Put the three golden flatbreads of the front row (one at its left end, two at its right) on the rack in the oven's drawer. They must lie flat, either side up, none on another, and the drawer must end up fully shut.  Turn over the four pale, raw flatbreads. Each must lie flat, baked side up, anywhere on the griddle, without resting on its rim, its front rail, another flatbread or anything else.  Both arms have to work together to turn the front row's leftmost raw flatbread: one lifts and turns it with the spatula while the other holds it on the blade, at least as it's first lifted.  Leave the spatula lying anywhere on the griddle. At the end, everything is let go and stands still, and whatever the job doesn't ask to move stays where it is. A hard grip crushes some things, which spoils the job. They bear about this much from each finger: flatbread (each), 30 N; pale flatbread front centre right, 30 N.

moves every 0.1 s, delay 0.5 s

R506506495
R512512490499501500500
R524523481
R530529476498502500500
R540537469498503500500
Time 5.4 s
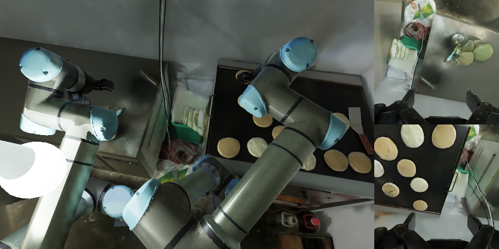C562 R563649375499588548400500497088 L415652367498588547400501494087

R543541466497504500500
R546544463498504500500
R545544463498503500500
R546544463498503500500
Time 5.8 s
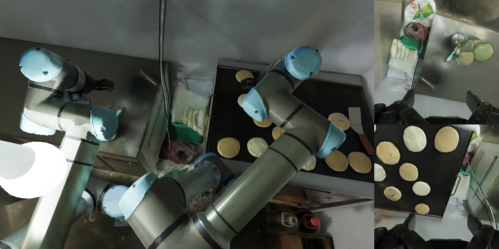C562 R570657369499588547400500499088 L415652367498588547400501494087

R546544464497503500500
R546544464497504500500
R546544463497504500500
R546544463497504501500
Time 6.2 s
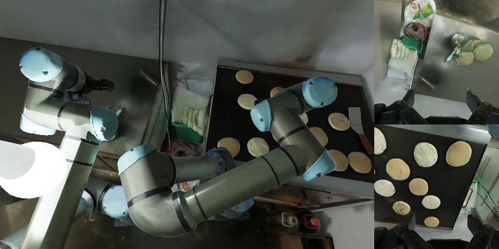C562 R586672355501590544400500503088 L415652367498588547400501494087

R546544463497503501500
R546545463498503500500
R546545463498503500500
R546544463498503500500
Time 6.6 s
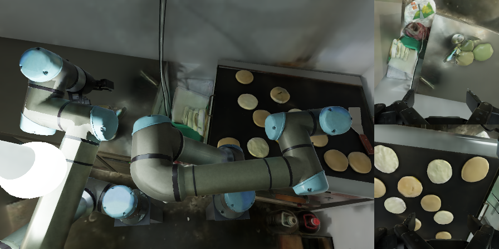C562 R603689342503591541400500508088 L415652367498588547400501494087

R546544464497503501500
R541540467497503500500
R536536471498503500500
R526526478
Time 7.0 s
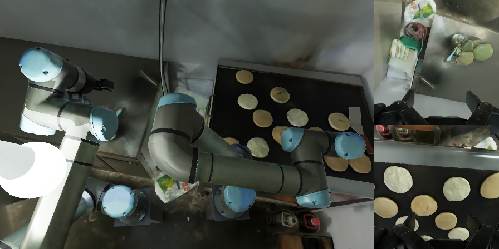C562 R619705328505592538401500512088 L415652367498588547400501494087

R519520484499502500500
R509509492
R504504497
hold
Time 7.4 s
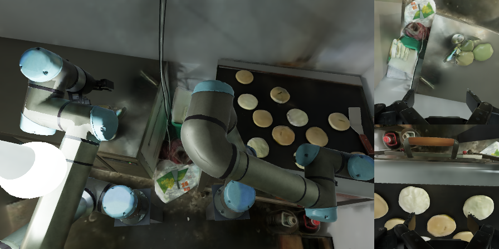C562 R635720315506594535401500516088 L415652367498588547400501494087

hold
hold
R500502497500503502500
R499505494500507503500
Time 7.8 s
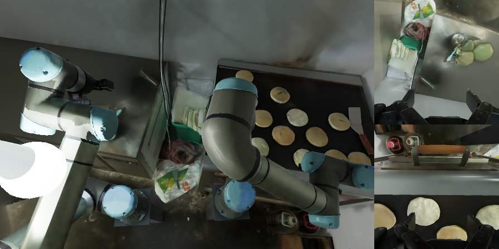C562 R639725311506594534401500517088 L415652367498588547400501494087

R498510488501514505495
R497514485501519506495
R496518480502525509491
R495521478502529511495
R494526472502536513489
R493530470502539514493
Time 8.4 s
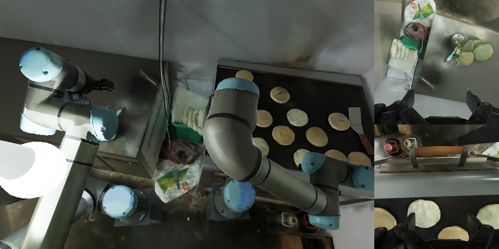C562 R639727310506594534403497525088 L415652367498588547400501494087

R492533466502543515486
R492533466502544516492
R493531467502542515487
R493529469503539514494
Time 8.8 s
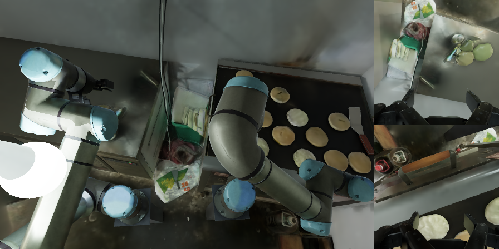C562 R637734302506594534420484557078 L415652367498588547400501494087

R494525474502533512491
R495523478502530511500
R497528488501522508500
R498535494501518506500
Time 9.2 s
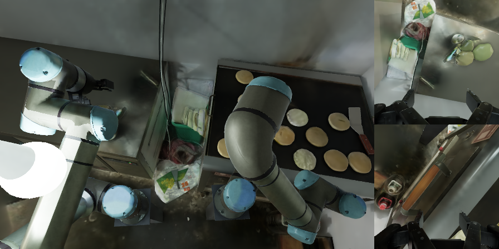C562 R634746289506594533466470589064 L415652367498588547400501494087

R499541505501509504500
R501542510501505502500
R501542515
R502540515
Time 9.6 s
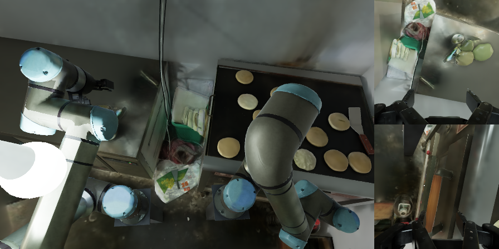C562 R632755281506594534507466594055 L415652367498588547400501494087

R500531507
R499522499
R497510487
R497504481
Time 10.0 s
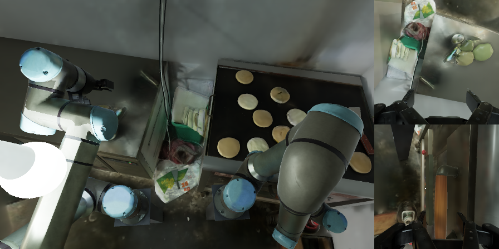C562 R633771284506594534516466592055 L415652367498588547400501494087

R495500467
R494499457
R491499442
R490499435
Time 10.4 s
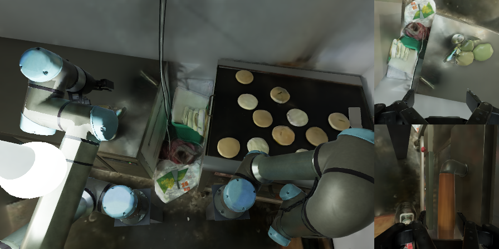C562 R633780284506594534516465592055 L415652367498588547400501494087

R489500428
R489500429
R489500429
R489500429
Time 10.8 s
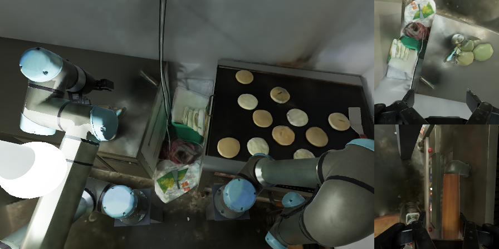C562 R630780271506594535516465592055 L415652367498588547400501494087

R489500429
R489500429
R489500429
R489500430
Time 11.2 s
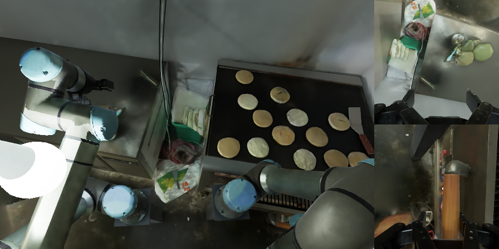C562 R626780245506594534516465592055 L415652367498588547400501494087

R490500435
R491500440
R493500455
R494500466
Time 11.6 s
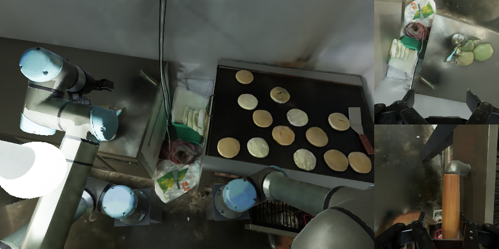C562 R621780219506594534516465592055 L415652367498588547400501494087

R497500485
R498500492
hold
hold
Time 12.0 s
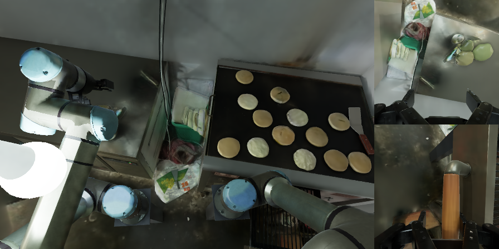C562 R618780197506594534516465592055 L415652367498588547400501494087

hold
R499490497
R499480495
R499460491
